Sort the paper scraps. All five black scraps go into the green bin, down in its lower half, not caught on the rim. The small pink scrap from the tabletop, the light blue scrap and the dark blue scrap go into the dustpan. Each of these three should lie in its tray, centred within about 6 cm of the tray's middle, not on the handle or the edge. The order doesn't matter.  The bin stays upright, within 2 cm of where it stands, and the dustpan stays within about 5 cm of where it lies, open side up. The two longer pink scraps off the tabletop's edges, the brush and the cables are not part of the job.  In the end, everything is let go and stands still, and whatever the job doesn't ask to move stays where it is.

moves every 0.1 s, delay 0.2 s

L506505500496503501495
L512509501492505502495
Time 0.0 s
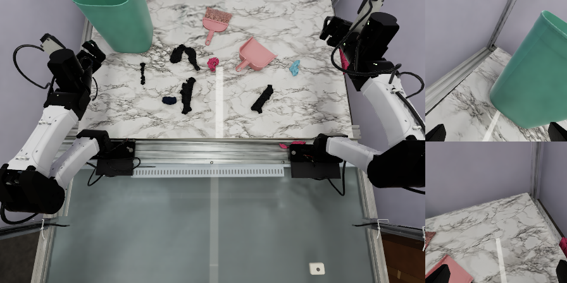C577 R601637382506532594597522487094 L391653371471534590580457542094

L521516501486509503494
L527518501482511504494
L530516501480513505494
L530518500479513506494
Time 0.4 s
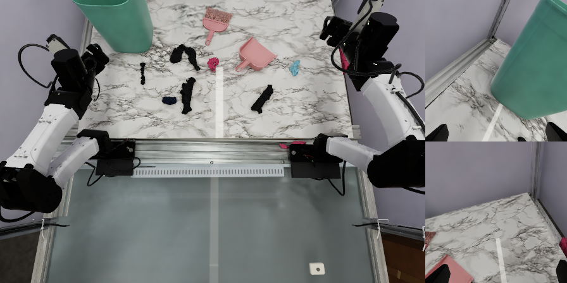C577 R601637382506532594597522487094 L394657371475541588582461541088

L530520498478513506494
L530520496478514506494
L529520495478514506494
L529521495478514506494
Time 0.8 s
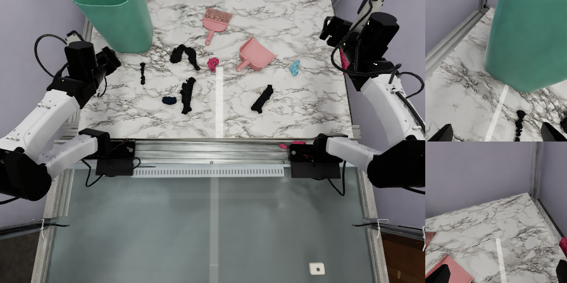C577 R601637382506532594597522487094 L406665371485560579590475536079

L530521494477514506494
L531521494477514506494
L528518493479513505494
L524516492481512505494
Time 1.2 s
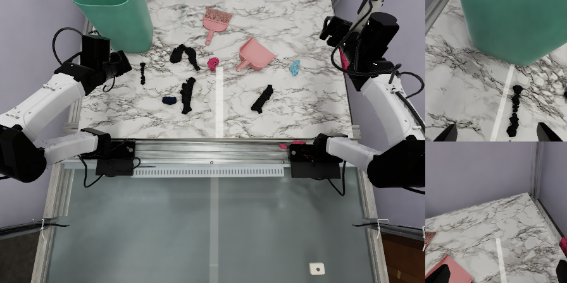C577 R601637382506532594597522487094 L415673371491576565595487528071

L519513492484510504494
L513507494489508503494
L511506494491507503494
L510504495492506503494
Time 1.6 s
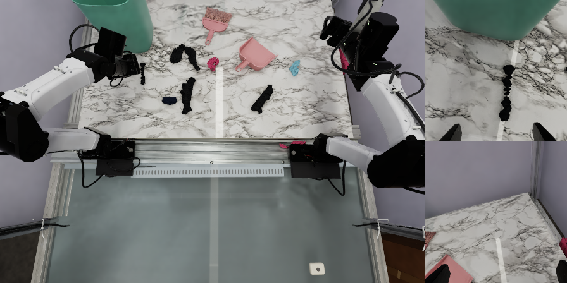C577 R601637382506532594597522487094 L422678369494585552598495520063

L511504497492506502494
L510504498492505502494
L508503497493505502494
L509503496493505502494
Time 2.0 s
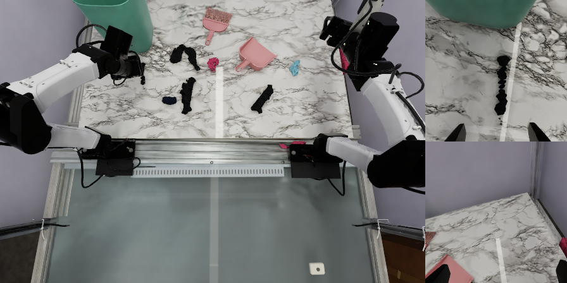C577 R601637382506532594597522487094 L425680368495588546599497516055

L509503496493506502494
L507501497495505502494
L504500498497503502494
L502498498498502501494
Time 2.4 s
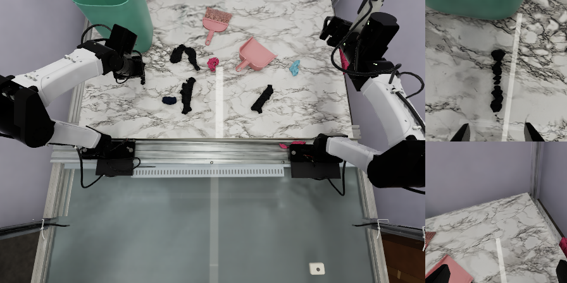C577 R601637382506532594597522487094 L427682368495591542599499513047

L501497499
L501497499
L501497500
L501497500
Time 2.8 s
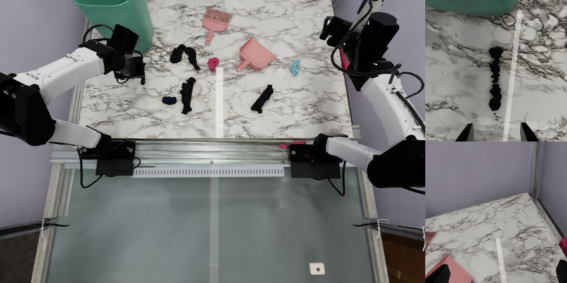C577 R601637382506532594597522487094 L427682367495591541599500512041

hold
hold
hold
hold
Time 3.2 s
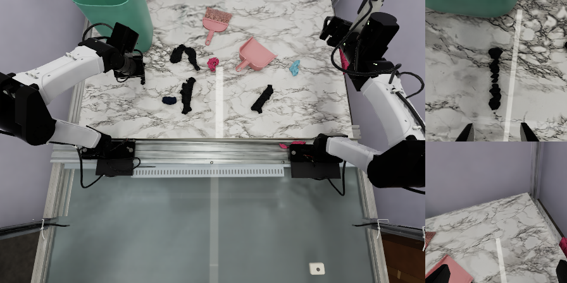C577 R601637382506532594597522487094 L428681367495591540599500512041

hold
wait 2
L499512507503500500500
L498525513506500501500
L497538519509500501500
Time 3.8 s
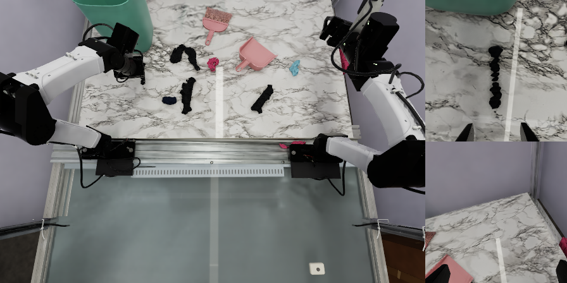C577 R601637382506532594597522487094 L428682367495592540599500511041

L494546521510500502500
L495531520510499501500
L496521524510499500500
L495514525510498500500
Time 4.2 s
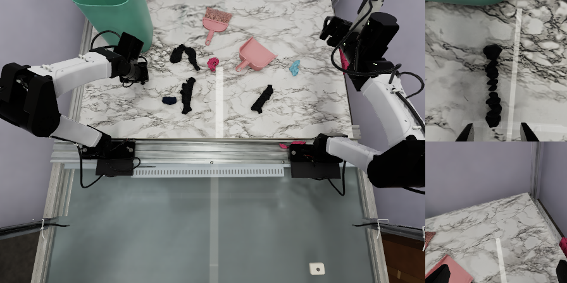C577 R601637382506532594597522487094 L428695369495591542600501508041

L492515521507498501500
L490516514505497502500
L490509509504497502495
L490505505504497501495
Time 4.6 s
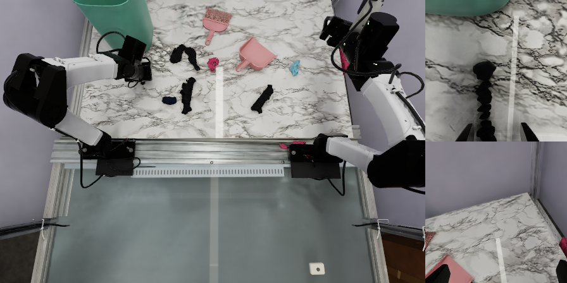C577 R601637382506532594597522487094 L429698375497589546600499508041

L490503503503497501494
L489503501502497502494
L489503500502497502494
L489503500502497502494
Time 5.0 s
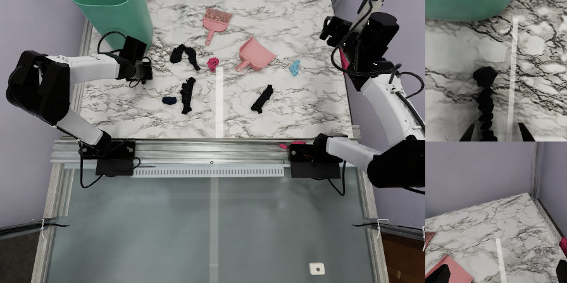C577 R601637382506532594597522487094 L430699376497588548600499508034

L490503500501498502494
L494501501501498501494
L498498502502499501494
L500499501501500500494
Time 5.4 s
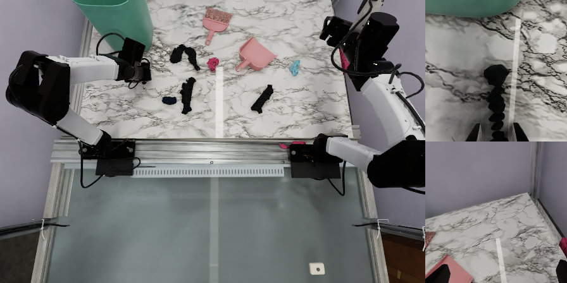C577 R601637382506532594597522487094 L427700376495587548599500510026

L500499500500500500494
L501499499500500500494
L501499499500500500494
L501499499500500500494
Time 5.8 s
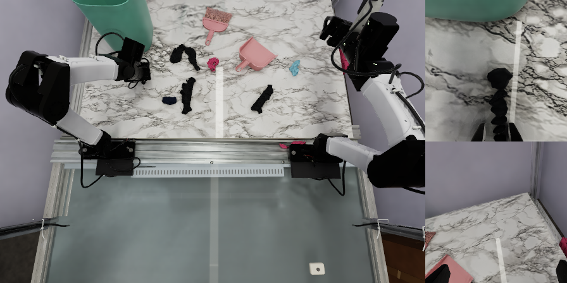C577 R601637382506532594597522487094 L427700377494587549599501510018

L501499499500500500495
L501500499500500500495
L501499499500500500495
L501499499500500500495
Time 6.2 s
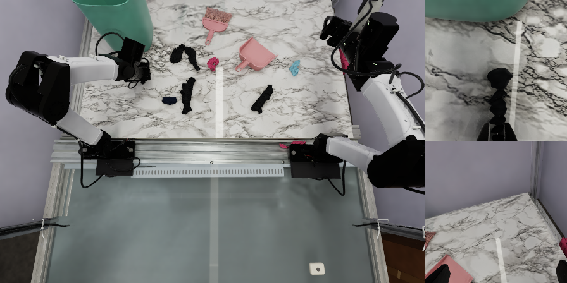C577 R601637382506532594597522487094 L427700377494587549599501511010

L501500499500500500495
L500500500500500500495
L500487498500500500507
L500474496
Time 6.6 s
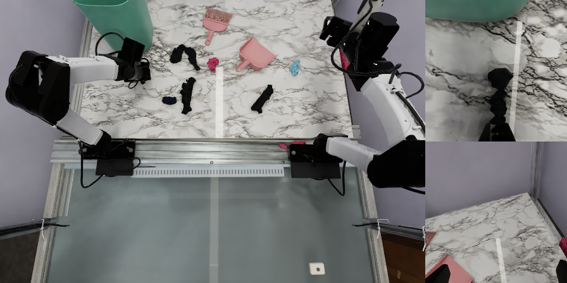C577 R601637382506532594597522487094 L427700377494587549599501511010

L501452493
L502435494
L503447497
L501471495
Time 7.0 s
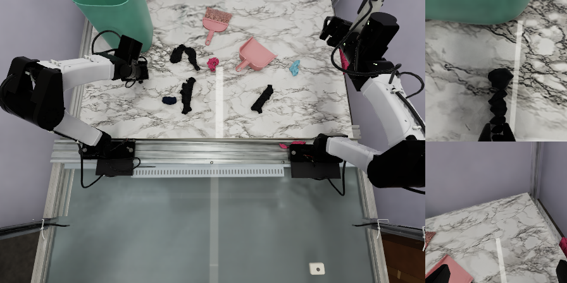C577 R601637382506532594597522487094 L426693375494587550599501511010

L498497491495500501500
L497507491494500502500
L500504496496500501500
L501503498
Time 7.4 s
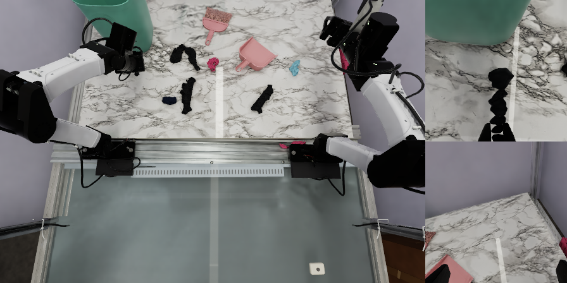C577 R601637382506532594597522487094 L427682375495585552599500510010

L501502499
L502501501
L503499503
L503498503
